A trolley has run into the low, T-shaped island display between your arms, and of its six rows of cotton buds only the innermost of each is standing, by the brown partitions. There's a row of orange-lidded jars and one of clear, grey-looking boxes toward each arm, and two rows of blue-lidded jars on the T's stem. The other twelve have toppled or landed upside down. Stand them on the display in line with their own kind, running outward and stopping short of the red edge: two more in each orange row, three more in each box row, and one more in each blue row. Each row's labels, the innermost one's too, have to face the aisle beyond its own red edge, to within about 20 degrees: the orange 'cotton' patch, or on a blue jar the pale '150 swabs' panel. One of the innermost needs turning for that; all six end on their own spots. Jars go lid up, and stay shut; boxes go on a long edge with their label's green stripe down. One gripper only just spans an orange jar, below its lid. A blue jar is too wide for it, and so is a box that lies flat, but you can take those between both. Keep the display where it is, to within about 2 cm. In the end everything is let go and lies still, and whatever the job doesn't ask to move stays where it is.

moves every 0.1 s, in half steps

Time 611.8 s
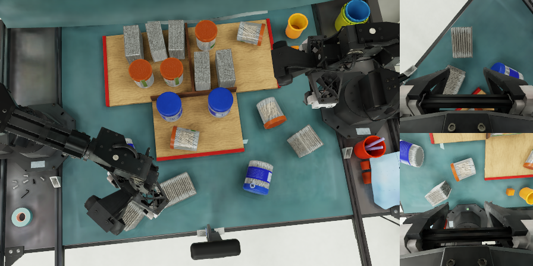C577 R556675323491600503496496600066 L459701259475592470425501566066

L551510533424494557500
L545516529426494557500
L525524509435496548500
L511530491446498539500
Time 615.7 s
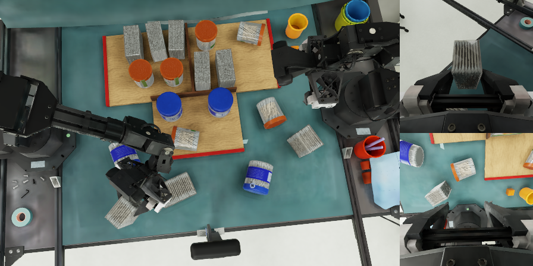C577 R556675323491600503496496600066 L451702252455562436423511563045

L476412604537480447490
L475428626541470450490
L475442634543466452490
L474454638545460454490
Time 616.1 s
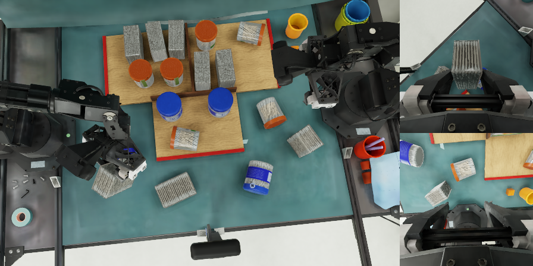C577 R556675323491600503496496600066 L447687274489586450419521554045

L474464640545456456490
L474472644546452460490
L475478648546450462490
L477484650547448470490
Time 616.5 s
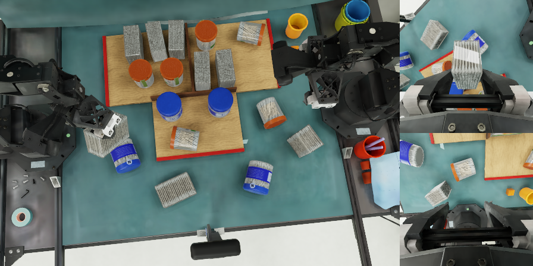C577 R556675323491600503496496600066 L441680299524594477413531538045

L479490653547446476490
L481498655546446486490
L484500657545448492490
L488506660542450502490
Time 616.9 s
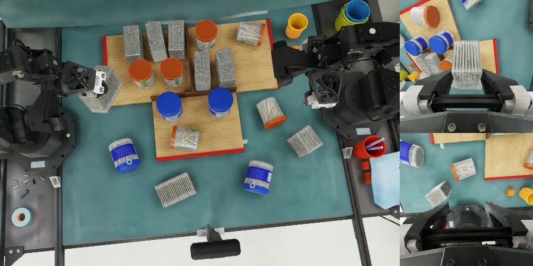C577 R556675323491600503496496600066 L437677326535593514407533517045

L492510660539454510490
L492522662534458517490
L492526662534462521490
L493542656529468527490
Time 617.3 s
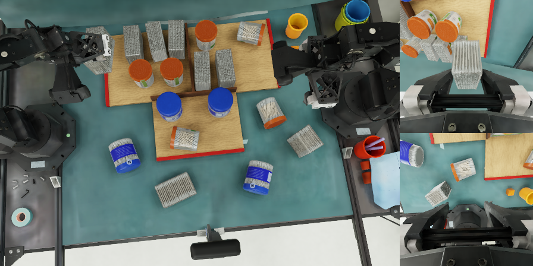C577 R556675323491600503496496600066 L434681353519590540402522498045

L495558648527476533490
L497592610517488534490
L499622572507498533490
L500630536502504522490
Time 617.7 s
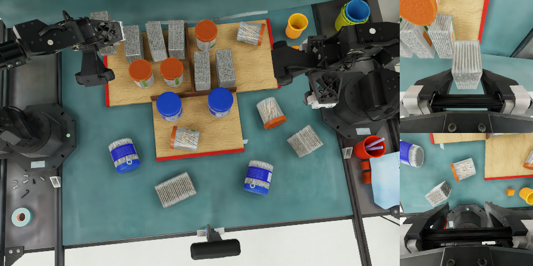C577 R556675323491600503496496600066 L433697369500587548400505491045

L500628516499504512490
L499604508499504506490
L499588506
L497566506
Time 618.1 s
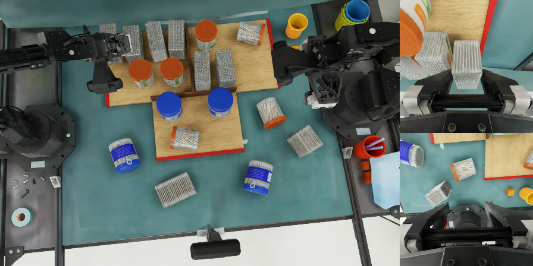C577 R556675323491600503496496600066 L433713371498587549400503492045

L498552504
L498532504
L498520504
L498514504
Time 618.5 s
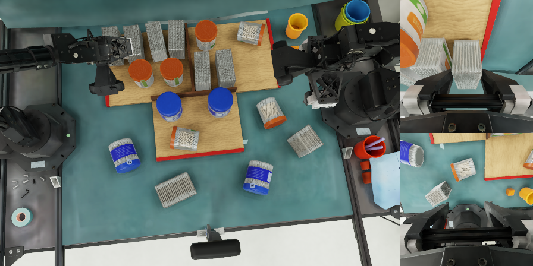C577 R556675323491600503496496600066 L433716371498587549400502493045

L498512504
L498514504
L498514504
L498514504
L498514504
L500508502
L500506500
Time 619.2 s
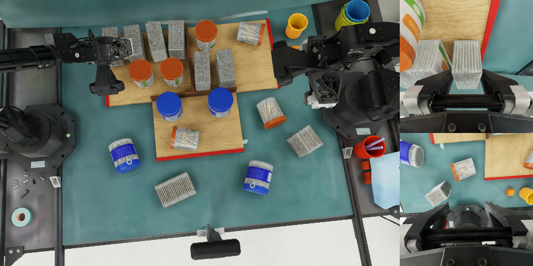C577 R556675323491600503496496600066 L433717371497588548400501493045

hold
hold
hold
hold
L500500500500500498514
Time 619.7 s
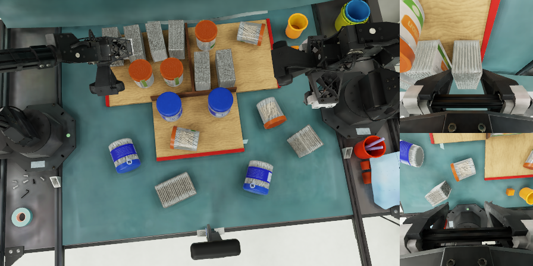C577 R556675323491600503496496600066 L433717371497588548400501493046

L500500500502500498506
hold
hold
hold
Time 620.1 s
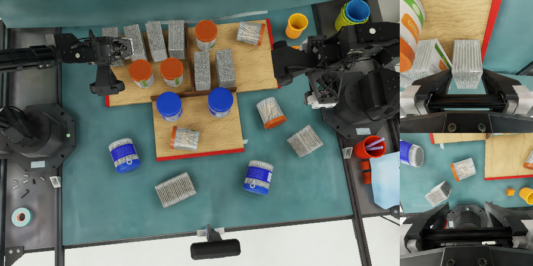C577 R556675323491600503496496600066 L433717371498587549400501493051

hold
hold
L507470491
L512442481503500494500
L515420469505500492500
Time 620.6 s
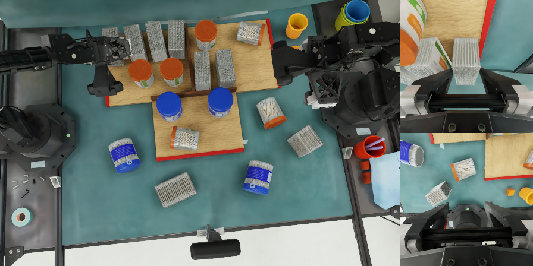C577 R556675323491600503496496600066 L432713369498587549400502492051

L516412461505500490500
L525428430507490467500
L538442403512480443500
L550464380503480430516
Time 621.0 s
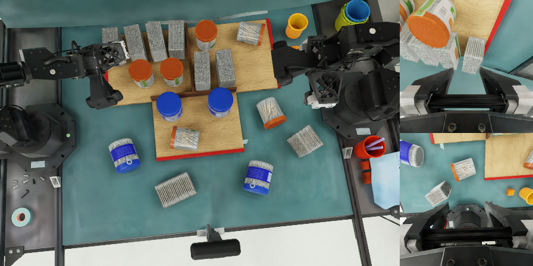C577 R556675323491600503496496600066 L437700356513583554405526483054

L559478371497486429516
L565490370485488430510
L569496366476490435500
L571502368467488443500
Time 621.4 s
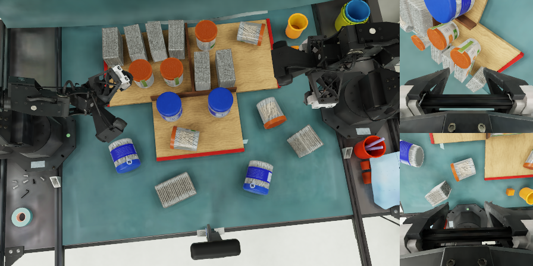C577 R556675323491600503496496600066 L448697333542576550428562467066

L573506369461486448500
L575510371456482455500
L577514375452478459500
L584514382449472463500
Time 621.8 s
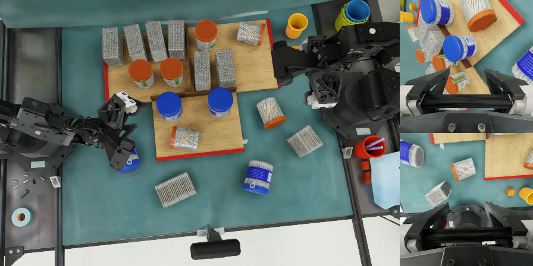C577 R556675323491600503496496600066 L459700312558573537455566439066

L588516386447466467500
L585524414452464475500
L583532438460464482500
L569530473477478490500
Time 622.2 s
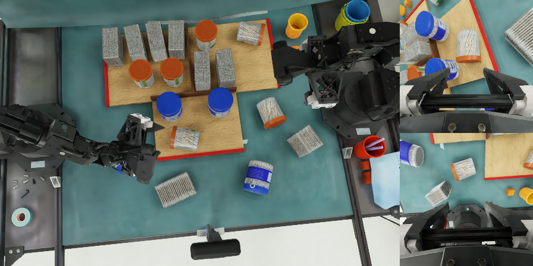C577 R556675323491600503496496600066 L471706299561574530481550415066

L557528494492492495500
L538514502
L524502504
L514494499
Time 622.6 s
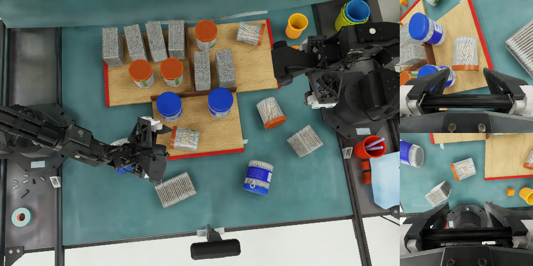C577 R556675323491600503496496600067 L475710299560574530483549414066

L512494499
L512492499
L508494499
L506496501
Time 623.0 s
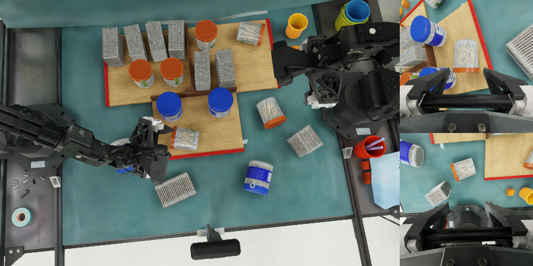C577 R556675323491600503496496600067 L477709298561573530484549414066

hold
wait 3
L520518506
L539534512
L546548519
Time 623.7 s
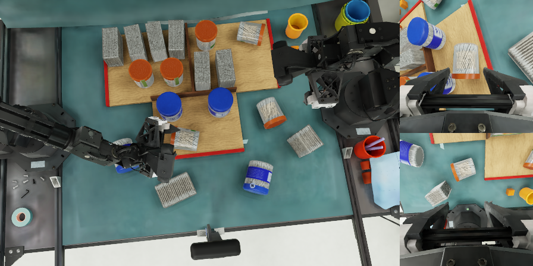C577 R556675323491600503496496600067 L481713300561573530484548414066

L546552521
L534546517
L524534516
L511518507
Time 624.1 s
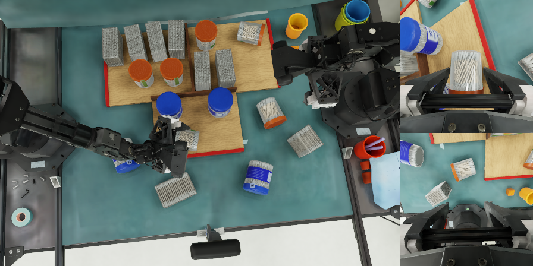C577 R556675323491600503496496600067 L487721303561573530484548414066

L504506502
hold
hold
L500498500498500498472
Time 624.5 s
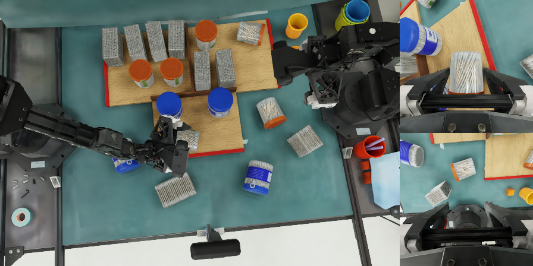C577 R556675323491600503496496600067 L487721303561573530484548414063

L498500500500500498472
L498500500500502500480
L496500502500500500480
L496502502500500500480
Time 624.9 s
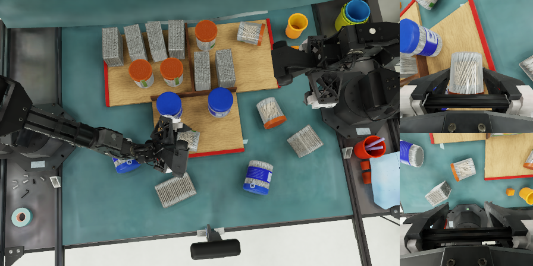C577 R556675323491600503496496600067 L488721303562573529484548414059

L496500502
hold
hold
hold
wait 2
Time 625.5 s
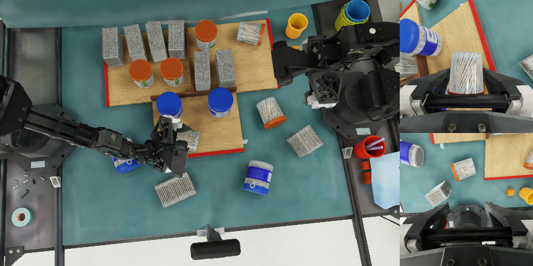C577 R556675323491600503496496600067 L487721303562573529484548414059

hold
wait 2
L502476500
L504452498498500496490
L503442494500500502490
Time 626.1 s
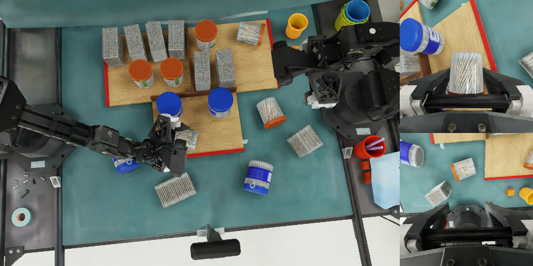C577 R556675323491600503496496600067 L486718303561574529483548414059

L501446492501500508490
L487450471502500520490
L472450453501498532490
L444462420503498551490
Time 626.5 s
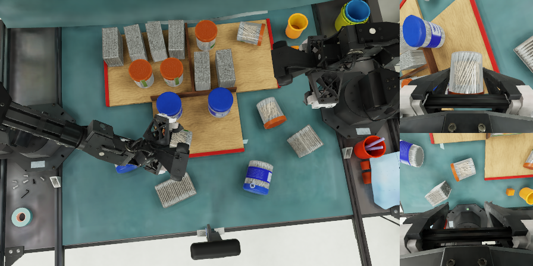C577 R556675323491600503496496600067 L480712300546582533475548416059

L419472402504498565490
L407478388505500569490
L405486388507500569490
L408494394509500567490
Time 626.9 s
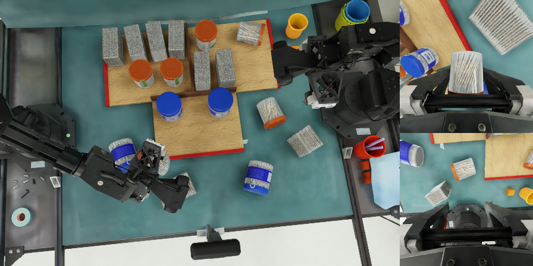C577 R556675323491600503496496600067 L463709283508592538458538417059

L409498401510502565490
L406502398507502567490
L402506394509502571490
L400514394509502573490
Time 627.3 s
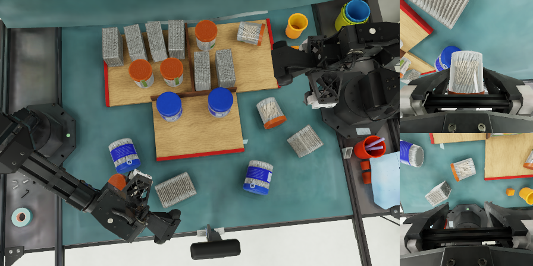C577 R556675323491600503496496600067 L445710266469585543446522419059

L400520394509502575490
L413530407507502569490
L425540422508502563490
L457548450504500543490
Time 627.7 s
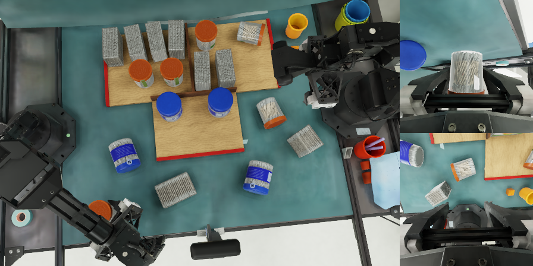C577 R556675323491600503496496600067 L430716251439563548441504419059

L481552472502502524490
L497544488499502510490
L501536494
L503522492
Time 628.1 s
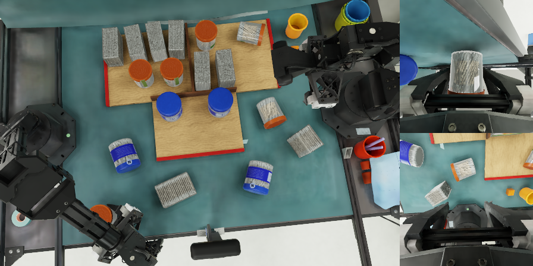C577 R556675323491600503496496600067 L428723250435558549441501420059

L505508492
L505504492
L503502494
L503504494
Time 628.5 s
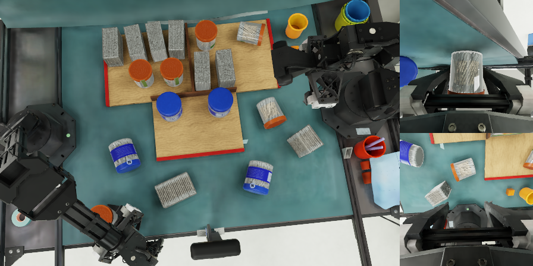C577 R556675323491600503496496600067 L429724250435558549441501420059

L503502494
L503504494
L503502494
L502502496
hold
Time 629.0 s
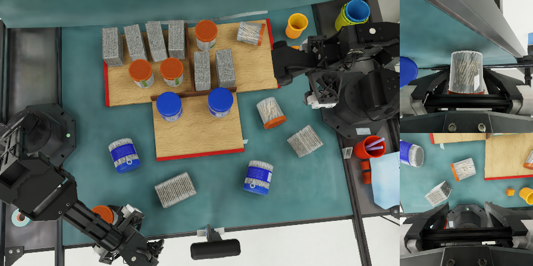C577 R556675323491600503496496600067 L429724249435558549440500420059

hold
hold
hold
L500502500498500500514
L500502500498498500509
